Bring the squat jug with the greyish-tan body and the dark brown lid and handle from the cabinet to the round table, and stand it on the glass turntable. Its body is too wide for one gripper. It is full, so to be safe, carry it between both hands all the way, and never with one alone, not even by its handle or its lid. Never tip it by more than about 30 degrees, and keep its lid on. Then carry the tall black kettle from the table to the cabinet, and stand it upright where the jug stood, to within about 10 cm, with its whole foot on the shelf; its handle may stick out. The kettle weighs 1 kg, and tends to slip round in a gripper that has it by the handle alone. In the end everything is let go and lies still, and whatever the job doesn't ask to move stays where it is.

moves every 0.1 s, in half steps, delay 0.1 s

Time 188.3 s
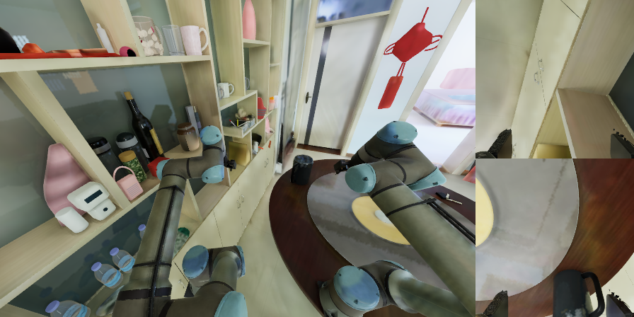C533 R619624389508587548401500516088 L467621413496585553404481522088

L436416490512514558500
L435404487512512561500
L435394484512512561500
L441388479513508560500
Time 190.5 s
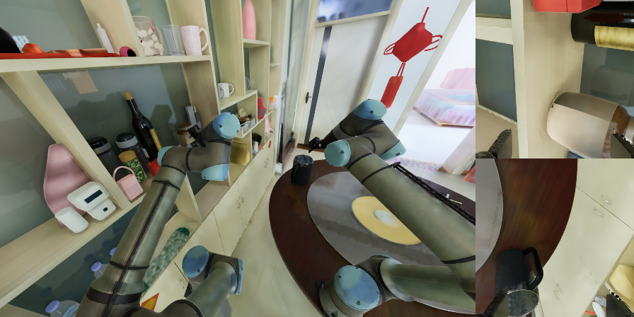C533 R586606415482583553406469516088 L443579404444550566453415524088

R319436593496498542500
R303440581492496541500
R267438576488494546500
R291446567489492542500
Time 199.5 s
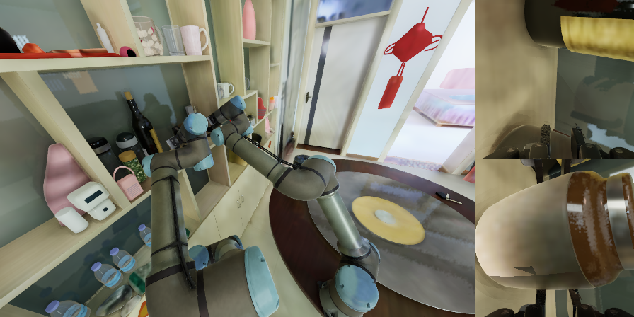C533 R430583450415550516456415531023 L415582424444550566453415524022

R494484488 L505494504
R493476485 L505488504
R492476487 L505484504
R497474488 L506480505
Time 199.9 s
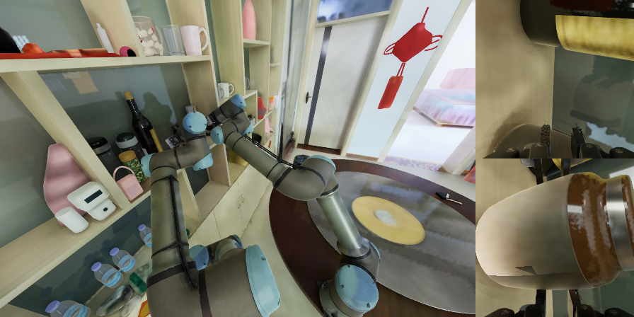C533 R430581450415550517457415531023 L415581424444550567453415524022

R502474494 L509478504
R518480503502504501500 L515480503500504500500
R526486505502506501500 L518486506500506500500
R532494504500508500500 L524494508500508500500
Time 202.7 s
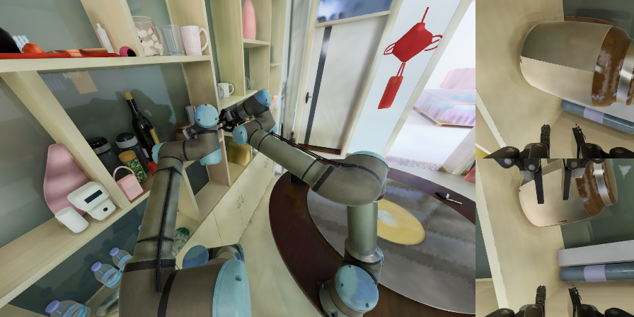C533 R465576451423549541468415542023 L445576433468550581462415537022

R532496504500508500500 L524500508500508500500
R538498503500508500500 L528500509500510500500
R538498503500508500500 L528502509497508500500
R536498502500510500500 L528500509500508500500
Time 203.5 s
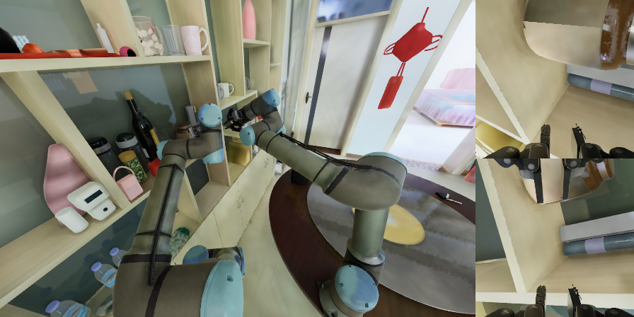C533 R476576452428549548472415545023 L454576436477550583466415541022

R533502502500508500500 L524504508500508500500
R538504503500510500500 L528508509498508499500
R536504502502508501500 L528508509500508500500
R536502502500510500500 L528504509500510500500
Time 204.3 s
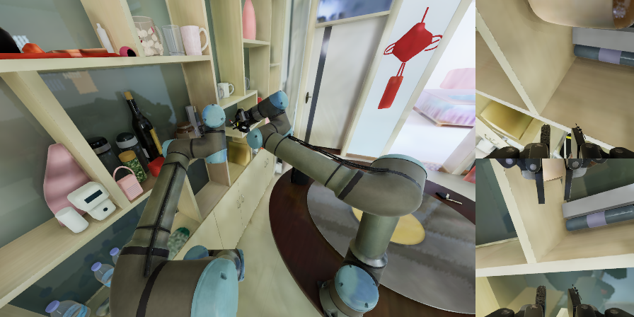C533 R487577453433549556477415548023 L464577439486550586471415544022

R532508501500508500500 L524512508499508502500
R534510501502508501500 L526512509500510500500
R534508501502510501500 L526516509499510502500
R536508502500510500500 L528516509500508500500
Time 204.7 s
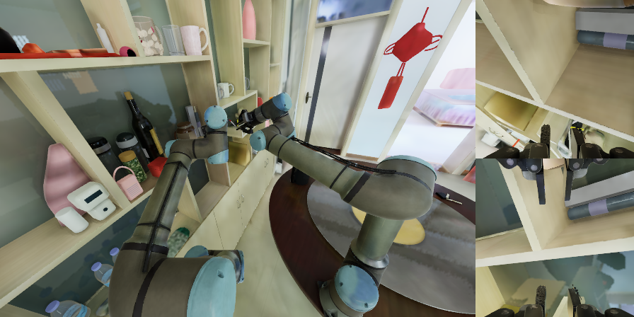C533 R492579453436549559480415549023 L468578441490550586473415546022

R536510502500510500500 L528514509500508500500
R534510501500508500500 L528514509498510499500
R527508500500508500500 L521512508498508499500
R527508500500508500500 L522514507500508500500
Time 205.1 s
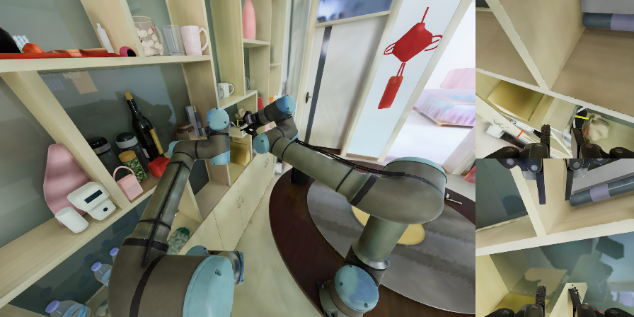C533 R498581453439549562483415550023 L473580443495550587476415547022

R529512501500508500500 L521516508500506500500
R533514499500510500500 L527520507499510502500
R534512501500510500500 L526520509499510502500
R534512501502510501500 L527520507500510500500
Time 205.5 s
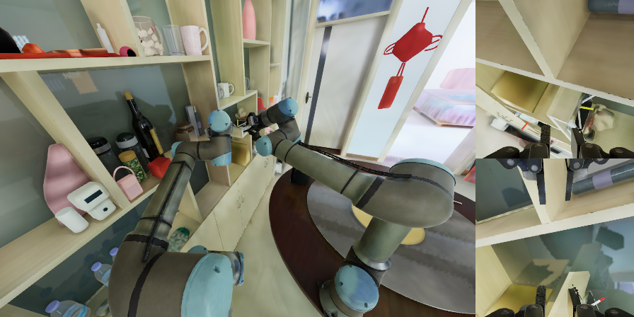C533 R503583454443550565485415551023 L477583444499550587478415548022

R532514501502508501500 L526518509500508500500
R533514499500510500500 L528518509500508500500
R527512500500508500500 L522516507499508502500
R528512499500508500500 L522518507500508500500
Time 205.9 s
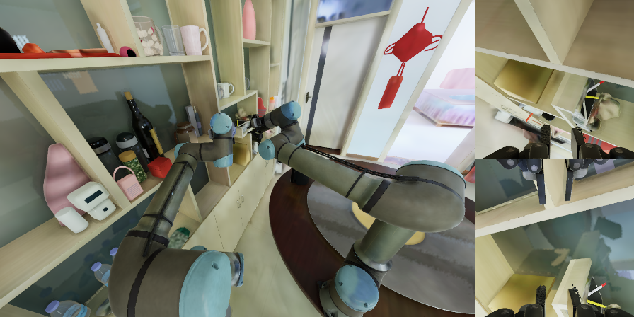C533 R508586454447549569488415552023 L482585446504549587481415549022

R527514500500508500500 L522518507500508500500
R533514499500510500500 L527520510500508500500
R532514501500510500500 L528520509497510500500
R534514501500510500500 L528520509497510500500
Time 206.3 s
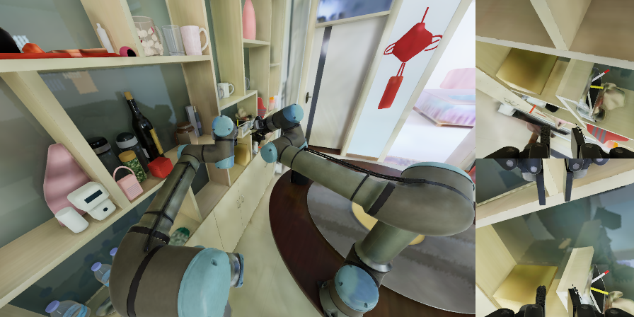C533 R513589454450550571491415552023 L487588447508549587484415550022

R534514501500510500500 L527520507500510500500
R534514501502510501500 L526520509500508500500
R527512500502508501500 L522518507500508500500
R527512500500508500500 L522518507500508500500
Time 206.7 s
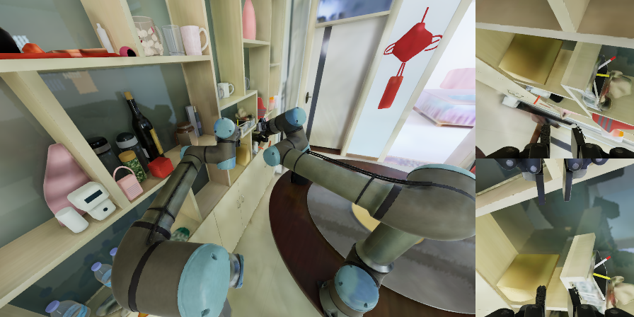C533 R518592454454549574494415553023 L492591449513550586486415551022

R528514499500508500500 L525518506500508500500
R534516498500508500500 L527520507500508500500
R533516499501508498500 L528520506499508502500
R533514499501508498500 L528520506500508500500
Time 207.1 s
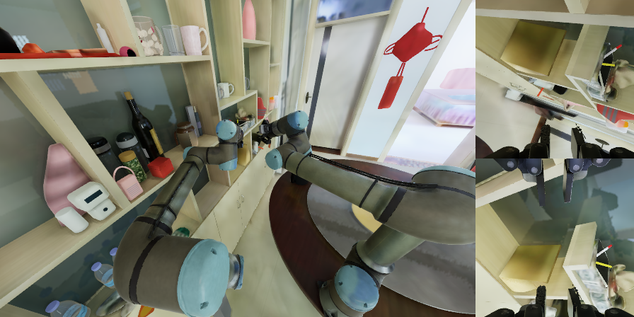C533 R523595454458549576496415553023 L496594450518549585489415552022

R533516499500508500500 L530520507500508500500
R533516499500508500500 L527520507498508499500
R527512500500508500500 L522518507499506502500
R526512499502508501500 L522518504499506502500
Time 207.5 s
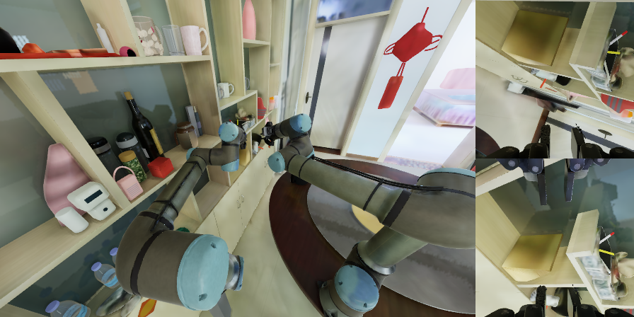C533 R528598454462550578498415553023 L501597451522549584491415552022

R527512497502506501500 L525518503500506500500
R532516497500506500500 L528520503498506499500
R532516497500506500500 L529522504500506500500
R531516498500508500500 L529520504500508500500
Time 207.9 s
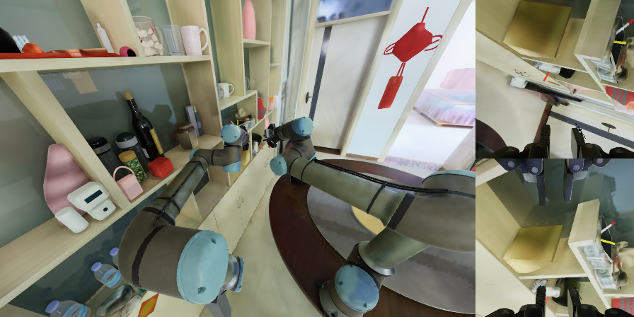C533 R533600453465549579501415553023 L506600452525550583493415553022

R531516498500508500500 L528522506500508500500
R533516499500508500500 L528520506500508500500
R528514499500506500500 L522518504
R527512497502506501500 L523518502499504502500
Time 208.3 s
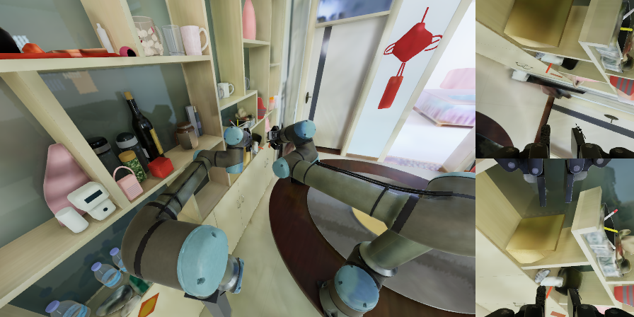C533 R538603453468550581503415553023 L511603453529549582496415552022

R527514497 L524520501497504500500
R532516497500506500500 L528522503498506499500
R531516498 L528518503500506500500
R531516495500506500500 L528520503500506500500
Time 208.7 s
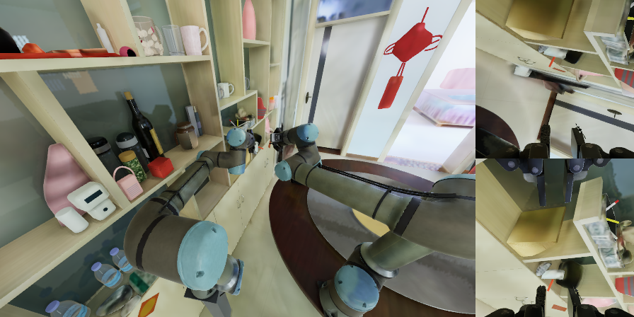C533 R542606453471549582505415553023 L515606453531550581497415553022

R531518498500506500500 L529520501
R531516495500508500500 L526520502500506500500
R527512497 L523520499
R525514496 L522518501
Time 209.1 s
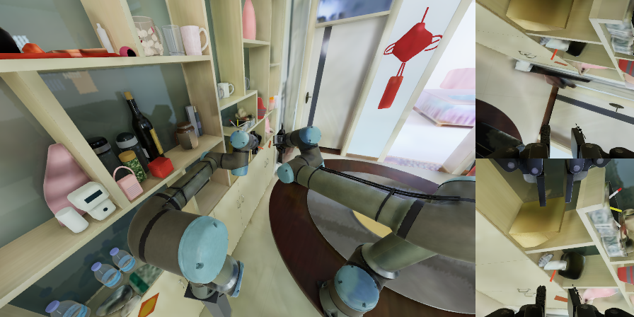C533 R547609452474550583506415553023 L520609454534549580499415553022

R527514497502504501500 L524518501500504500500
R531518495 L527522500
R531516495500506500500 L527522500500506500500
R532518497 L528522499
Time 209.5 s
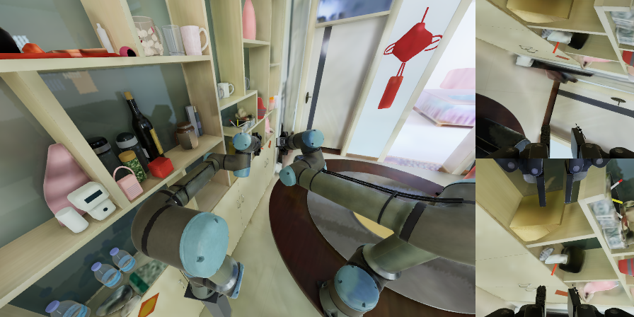C533 R552612452476549583508415552023 L525612454536549579501415553022

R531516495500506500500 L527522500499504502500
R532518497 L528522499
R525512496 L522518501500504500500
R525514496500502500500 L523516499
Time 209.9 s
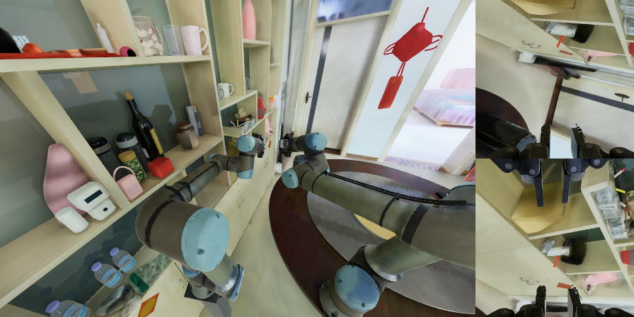C533 R557615451478549584509415552023 L530615454537550578502415553022

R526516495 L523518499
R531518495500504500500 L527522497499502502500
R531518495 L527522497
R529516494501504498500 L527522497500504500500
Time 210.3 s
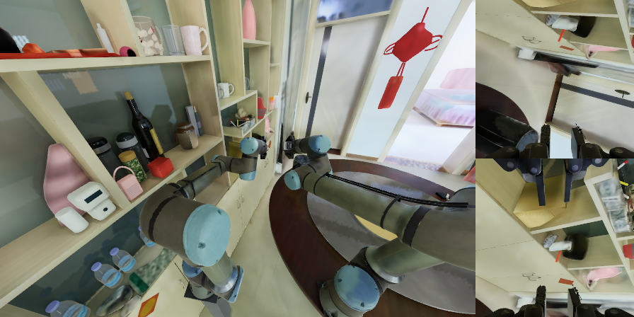C533 R561618451479550584510415552023 L534618454539550578503415553022

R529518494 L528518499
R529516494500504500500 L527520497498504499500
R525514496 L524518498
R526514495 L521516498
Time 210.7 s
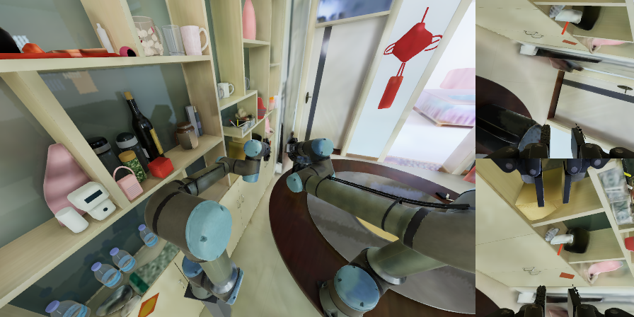C533 R566622450481550585511415552023 L539622453540550577504415553022

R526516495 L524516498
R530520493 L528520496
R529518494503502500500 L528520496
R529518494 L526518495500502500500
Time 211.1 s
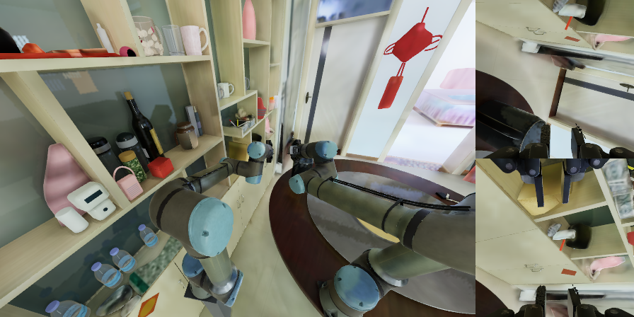C533 R570625449481550585511415552023 L544625453541550576504415553022

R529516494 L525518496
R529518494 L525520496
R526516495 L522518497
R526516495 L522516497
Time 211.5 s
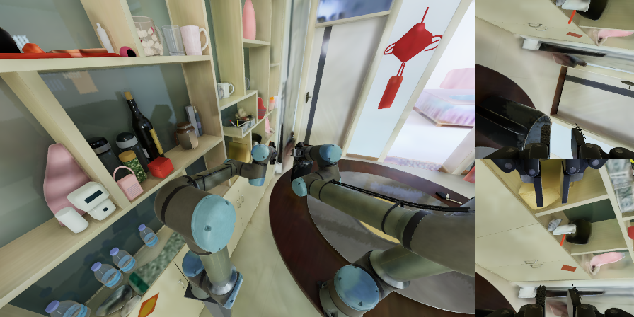C533 R575628448482549585512415551023 L548628452541550576504415553022

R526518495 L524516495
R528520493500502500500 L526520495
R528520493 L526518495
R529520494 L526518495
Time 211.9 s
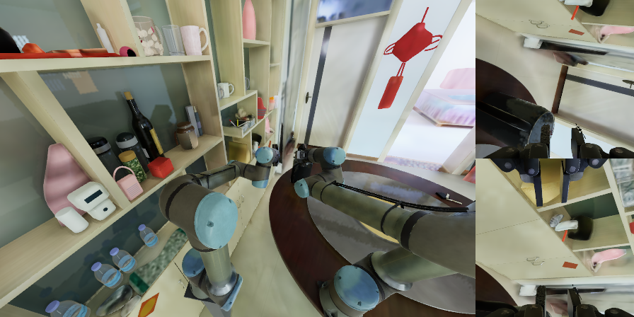C533 R580631447482549585512415551023 L553631451541550576504415553022

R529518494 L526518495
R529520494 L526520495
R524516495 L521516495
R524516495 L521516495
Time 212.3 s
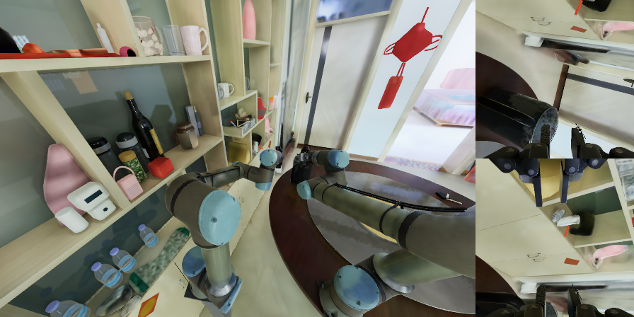C533 R584634446482549585512415551023 L558634450541550576504415553022

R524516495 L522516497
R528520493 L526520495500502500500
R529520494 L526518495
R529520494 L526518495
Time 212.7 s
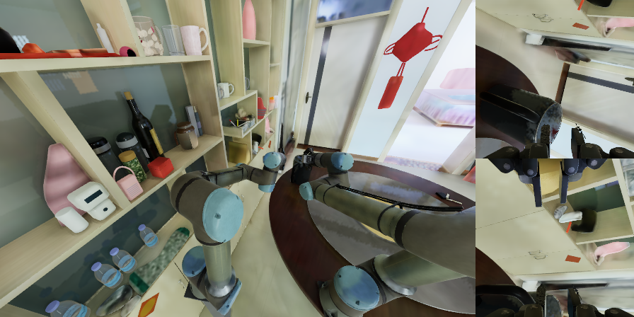C533 R589637446482549585512415551023 L562637449542550576505415553022

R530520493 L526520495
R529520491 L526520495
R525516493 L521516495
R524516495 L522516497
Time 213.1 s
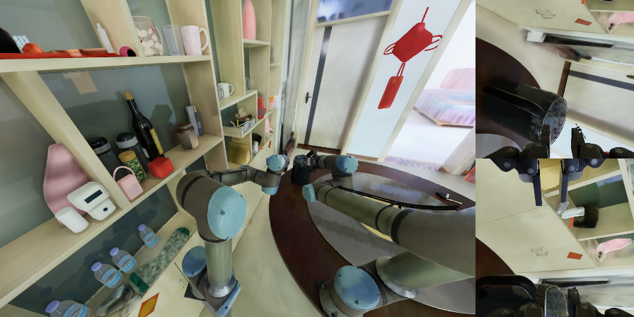C533 R594641444482549585512415551023 L566641448542550576505415553022

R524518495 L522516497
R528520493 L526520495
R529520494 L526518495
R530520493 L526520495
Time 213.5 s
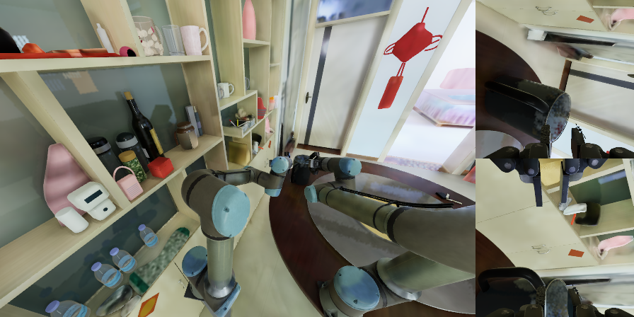C533 R598644444482549585512415551023 L571644448542550576505415553022

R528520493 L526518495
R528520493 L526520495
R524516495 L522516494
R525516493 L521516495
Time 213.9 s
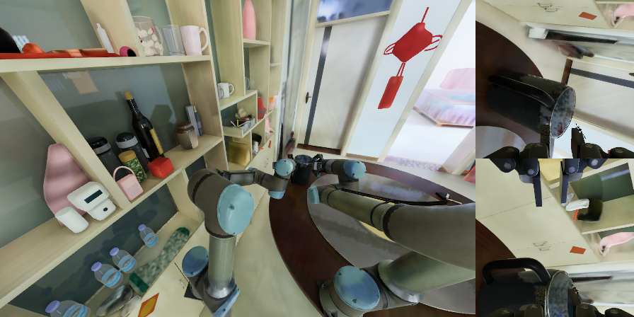C533 R602647443482549585512415551023 L576647447542550576505415553022

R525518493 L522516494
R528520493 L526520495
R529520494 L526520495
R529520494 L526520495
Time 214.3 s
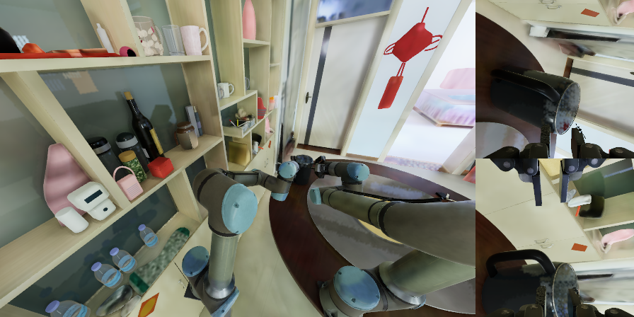C533 R607650442482549585512415551023 L580650445542550576505415553022

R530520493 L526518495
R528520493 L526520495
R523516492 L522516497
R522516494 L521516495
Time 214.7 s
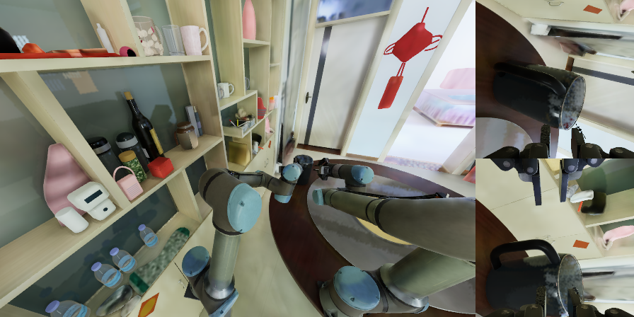C533 R612653441482549585512415551023 L585654445542550576505415553022

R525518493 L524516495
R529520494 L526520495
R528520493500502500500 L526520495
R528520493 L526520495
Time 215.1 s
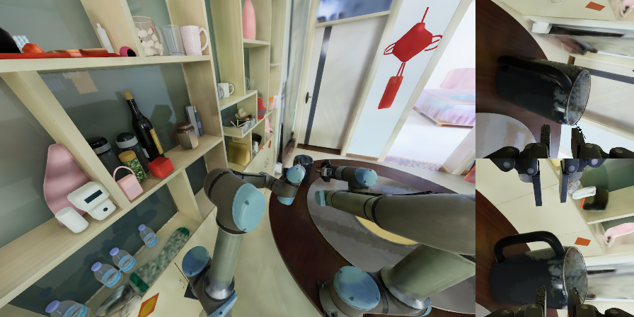C533 R616656440482549586512415551023 L589657444542550576505415553022

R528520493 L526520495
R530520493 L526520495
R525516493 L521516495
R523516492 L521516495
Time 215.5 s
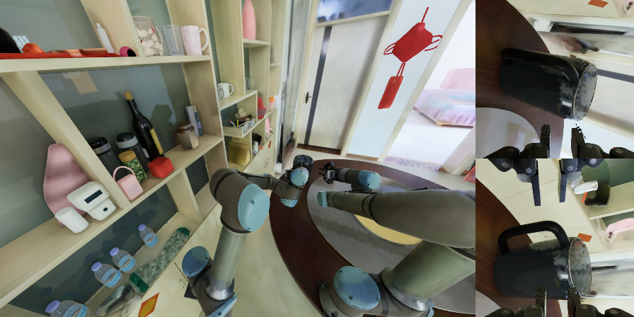C533 R621660439483549586513415551023 L594660443542550576505415553022

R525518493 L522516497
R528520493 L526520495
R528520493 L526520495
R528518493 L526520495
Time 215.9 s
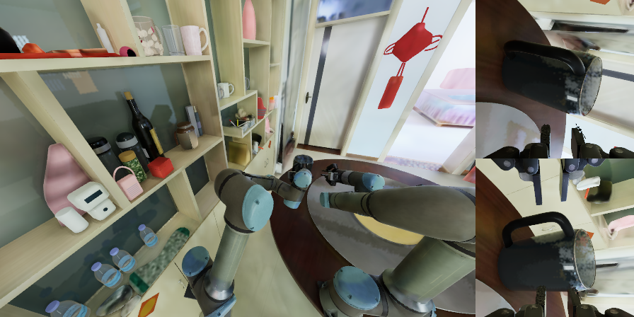C533 R625663438483549586513415551023 L598663442542550576505415553022

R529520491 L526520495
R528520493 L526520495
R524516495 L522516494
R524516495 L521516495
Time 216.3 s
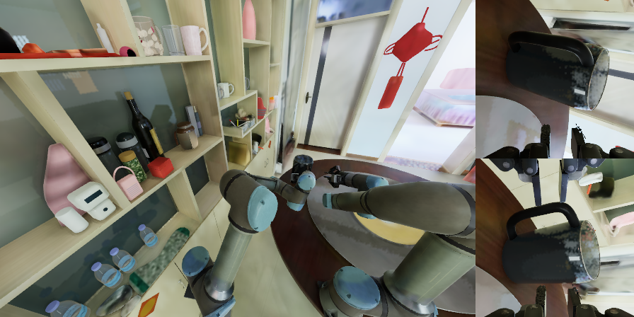C533 R630666437483549586513415551023 L603666441542550576505415553022

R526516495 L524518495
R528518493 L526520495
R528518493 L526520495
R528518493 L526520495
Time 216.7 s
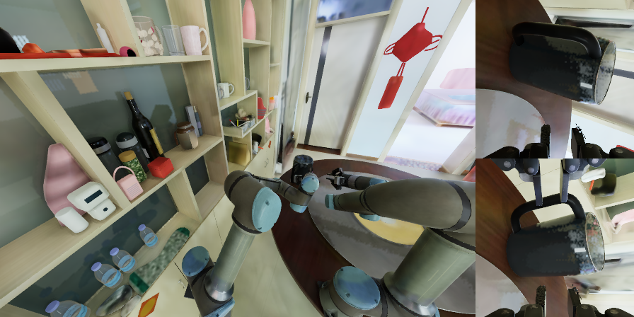C533 R634670436483549586513415551023 L607669440542550576505415553022

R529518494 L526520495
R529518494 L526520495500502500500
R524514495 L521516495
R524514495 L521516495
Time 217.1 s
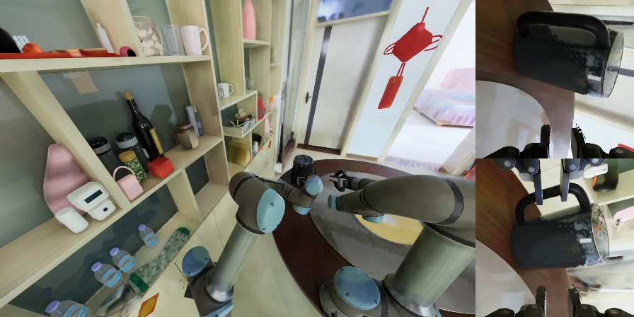C533 R639673435483549586513415551023 L612673439543550576505415553022

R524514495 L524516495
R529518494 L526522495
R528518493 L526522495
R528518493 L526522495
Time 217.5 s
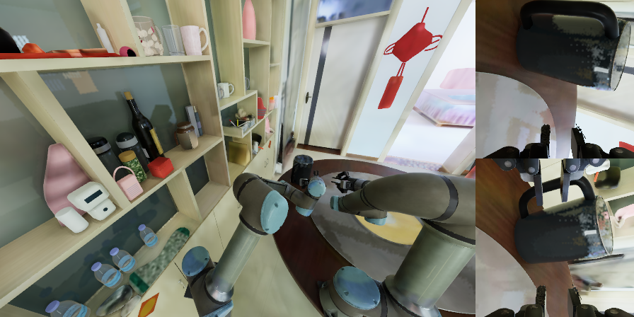C533 R643676434483549586513415551023 L616676438543550575505415553022

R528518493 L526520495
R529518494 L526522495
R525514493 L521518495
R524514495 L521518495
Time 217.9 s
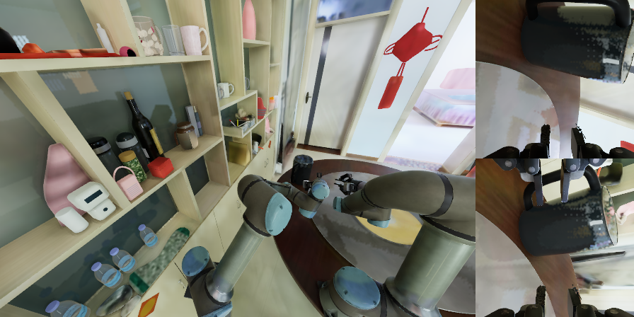C533 R648679433483549586513415551023 L621679437543550575505415553022

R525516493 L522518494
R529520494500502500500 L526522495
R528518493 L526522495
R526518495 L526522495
